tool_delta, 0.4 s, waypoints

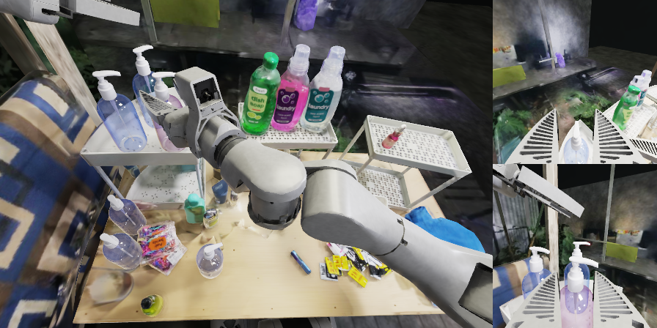R -147 307 387, -61 20 76, 78 0 63, 63. L -213 190 451, 48 46 74, 84 0 -54, 64. Camera 753, 8 82 57, 100 -10 0

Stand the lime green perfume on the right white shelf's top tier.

R493496458500500500502 L500500500500500500501
